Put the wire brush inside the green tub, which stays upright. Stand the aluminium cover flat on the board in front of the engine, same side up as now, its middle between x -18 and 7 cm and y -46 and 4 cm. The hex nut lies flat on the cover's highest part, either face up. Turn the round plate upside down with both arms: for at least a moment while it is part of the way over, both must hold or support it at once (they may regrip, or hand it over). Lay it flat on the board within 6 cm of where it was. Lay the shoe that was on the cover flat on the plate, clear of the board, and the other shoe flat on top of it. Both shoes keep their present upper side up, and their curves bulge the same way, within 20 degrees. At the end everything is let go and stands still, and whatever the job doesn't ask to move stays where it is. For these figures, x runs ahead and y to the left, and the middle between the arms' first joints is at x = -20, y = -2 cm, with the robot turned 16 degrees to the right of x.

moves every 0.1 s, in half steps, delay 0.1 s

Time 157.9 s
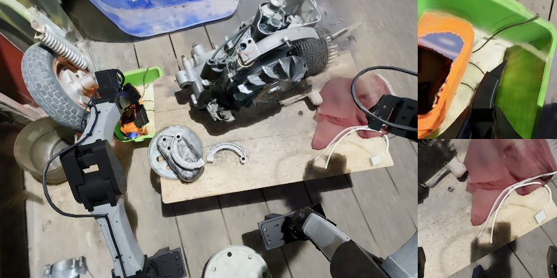C574 R600615292514590541594500466098 L426703351499584555580468551017

L522562541
L520550526
L520556522
L517556527
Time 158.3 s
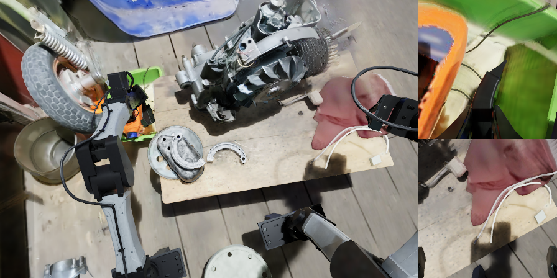C574 R600615292514590541594500466098 L429714356499584554580468551017

L514544525
L517554515
L517558515
L515562515
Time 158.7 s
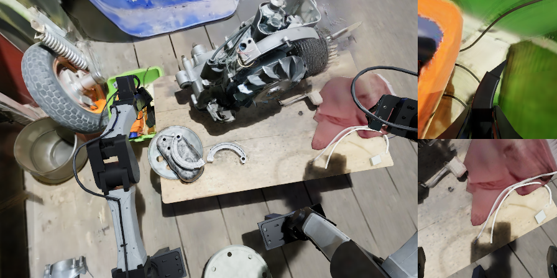C574 R600615292514590541594500466098 L432723359499584555580468551017

L516566508
L513548505
L511536506
L508524511
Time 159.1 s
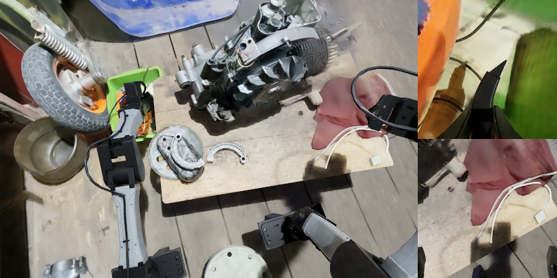C574 R600615292514590541594500466098 L434734359499584554580468551017

L507522513
L507524508
L509524505
L509518505
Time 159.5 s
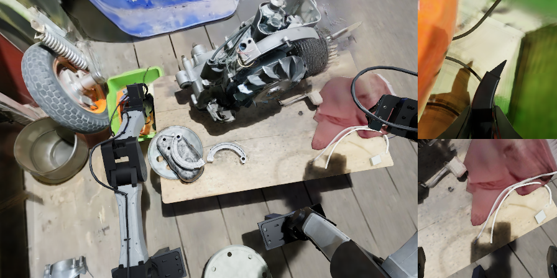C574 R600615292514590541594500466098 L434739359498584555580468551017

L508514506
L507512508
L505514507
L506514505
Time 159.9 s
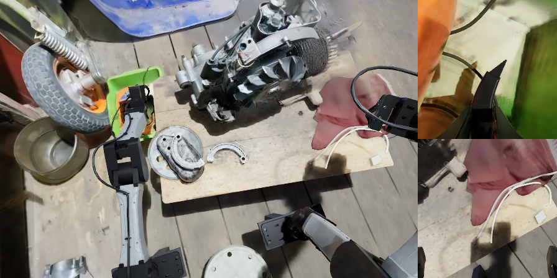C574 R600615292514590541594500466098 L435742359498584555580468551017

L506508505
L506502505
L505496507504500502520
L505496507504500502520
